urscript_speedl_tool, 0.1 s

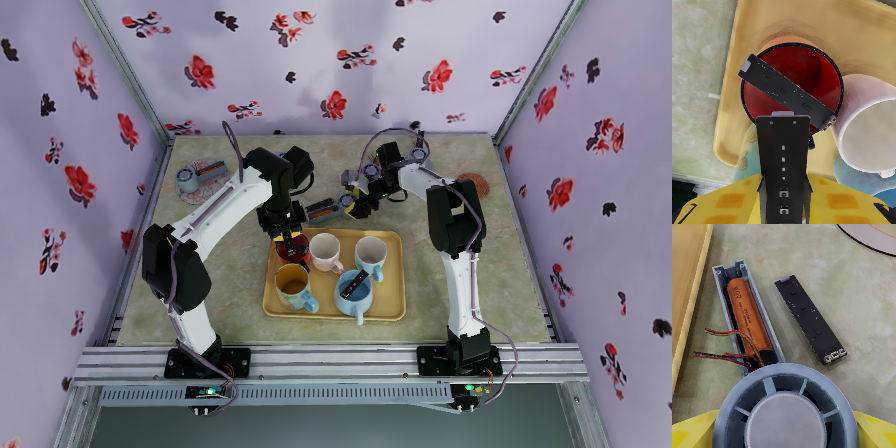R 44 913 613, -76 65 1, 3 2 100, 59. L -114 780 432, 3 100 -3, 96 -2 28, 19. Camera 960, 1 86 51, 100 -1 0

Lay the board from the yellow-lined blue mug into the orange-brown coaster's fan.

speedl(in_tool([0.000, 0.000, 0.000, 0.00, 0.00, 0.00]), a=5) # right
rq_move(207) # right
speedl(in_tool([0.097, 0.033, -0.019, -0.08, -0.04, -0.70]), a=5) # left
rq_move(255) # left
